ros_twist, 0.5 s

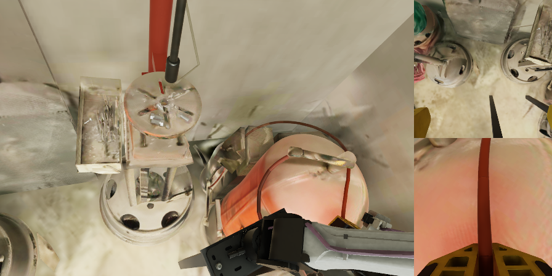R -51 -502 -55, 70 -48 -53, -65 -74 -17, 9. L 280 278 316, 47 2 -88, 2 -100 -1, 94. Camera 48 -12 567, 33 -36 -87, -42 -88 21

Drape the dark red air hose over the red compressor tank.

right_twist: {linear: {x: -0.003, y: -0.003, z: 0.001}, angular: {x: 0.00, y: 0.01, z: 0.00}}
right_gripper: {position: 0.022}
left_twist: {linear: {x: 0.000, y: 0.000, z: 0.000}, angular: {x: 0.00, y: 0.00, z: 0.00}}
left_gripper: {position: 0.094}
